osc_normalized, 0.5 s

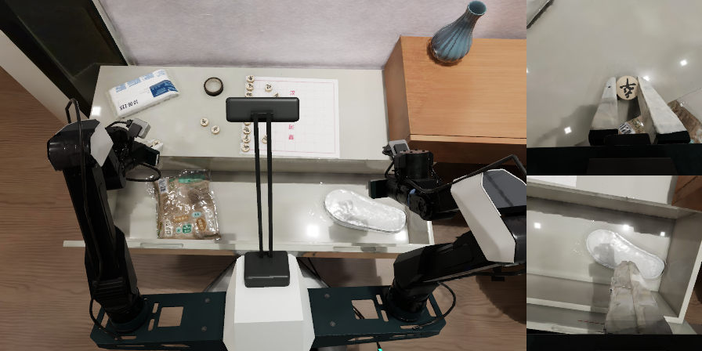R 236 -318 371, 48 4 -88, 9 -100 0, 0. L 403 320 296, 65 -31 -69, -44 -90 -1, 24. Camera -27 -2 1230, 32 0 -95, -4 -100 -1

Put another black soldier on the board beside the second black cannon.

[0.000, 0.000, 0.000, 0.000, 0.000, 0.000, 1.00, -0.001, -0.077, 0.169, 0.005, 0.008, 0.003, 0.69]
